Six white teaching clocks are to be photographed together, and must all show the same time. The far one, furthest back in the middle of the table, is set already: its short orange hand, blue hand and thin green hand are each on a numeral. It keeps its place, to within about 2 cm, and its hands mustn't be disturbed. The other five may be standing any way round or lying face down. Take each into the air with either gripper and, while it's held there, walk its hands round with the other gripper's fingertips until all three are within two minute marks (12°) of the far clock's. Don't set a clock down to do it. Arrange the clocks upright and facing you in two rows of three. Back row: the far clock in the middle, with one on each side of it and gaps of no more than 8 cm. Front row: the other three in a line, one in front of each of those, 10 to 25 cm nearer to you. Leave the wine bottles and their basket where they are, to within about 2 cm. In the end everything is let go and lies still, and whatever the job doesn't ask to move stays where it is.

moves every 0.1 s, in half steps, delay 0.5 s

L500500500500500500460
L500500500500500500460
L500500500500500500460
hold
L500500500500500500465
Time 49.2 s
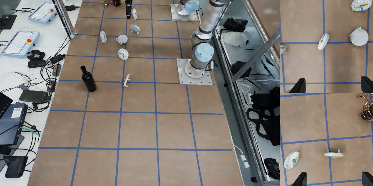C561 R487671596494600503507497600088 L490664482497600498498502600088

L500500500500500500480
L500500500500500500492
L500500500500500500492
L494516518502504500500
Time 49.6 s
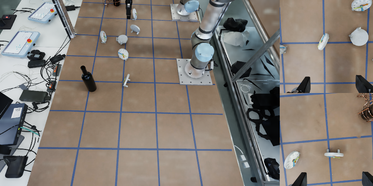C561 R487671596494600503507497600088 L490664482497600498498502600060

L481560564510514498500
L468626633520528494500
L468696709530544491500
L475672684526540492500
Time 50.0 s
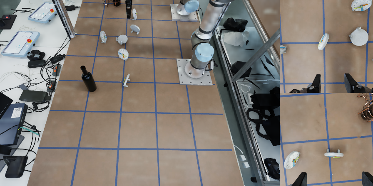C561 R487671596494600503507497600088 L490664482497600498498502600040

L496712728532548489500
L505660672524536492500
L530694705530544489500
L529646653522532492500
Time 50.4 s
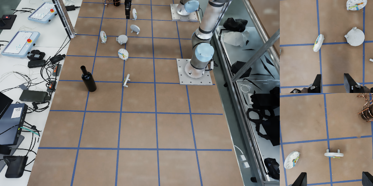C561 R487671596494600503507497600088 L487673492498600503505497600040

L553672679526538492500
L569672677526538490500
L559636639520530492500
L556612613518526494500
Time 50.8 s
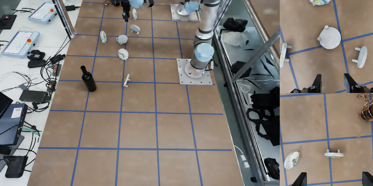C561 R487671596494600503507497600088 L486696516503599515523484596040

L537570571510516496500
L525542544506510498500
L514524524504506498500
L508512512
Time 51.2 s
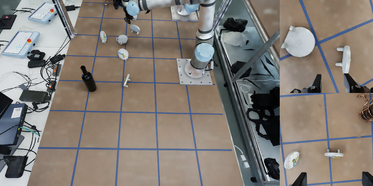C561 R487671596494600503507497600088 L492716537510596524536473589040

L504506506
L502504502
hold
hold
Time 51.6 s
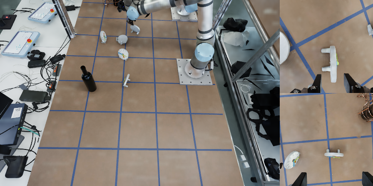C561 R487671596494600503507497600088 L496724545514595528541469586040

hold
hold
hold
L500514506
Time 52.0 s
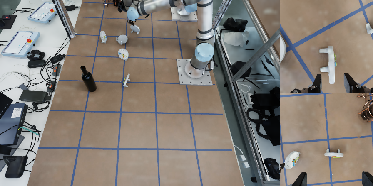C561 R487671596494600503507497600088 L497724546514595528542468585040

L504544516500496500500
L508560520
L508552518
L506538514
L504522508
L502510504
L502506502
hold
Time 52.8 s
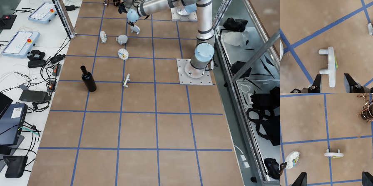C561 R487671596494600503507497600088 L497729548514595528541468585040

hold
hold
hold
L500498500500500500460
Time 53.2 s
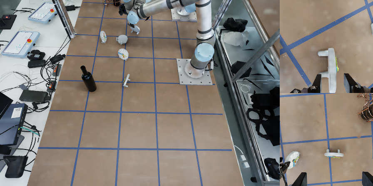C561 R487671596494600503507497600088 L498732548514595529541468586040

L500498500500500500460
L500498500500500500460
hold
L500498500500500500473
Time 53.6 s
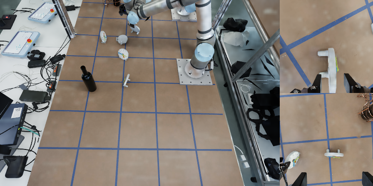C561 R487671596494600503507497600088 L498732548514595529541468586040

L498498500500500500489
L498498500500500502490
L498498500500500502490
L498498500500500502490
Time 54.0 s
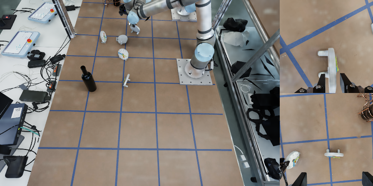C561 R487671596494600503507497600088 L498732548514595529541468586011

hold
hold
hold
hold
hold
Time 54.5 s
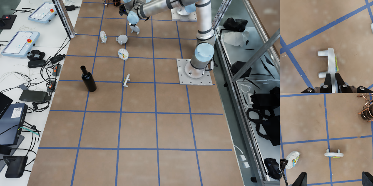C561 R487671596494600503507497600088 L498732549514595529541468586010

hold
L500496500
L500490500
L500480500
L500470500
L500464500
L500460500
L500468500
L498476502
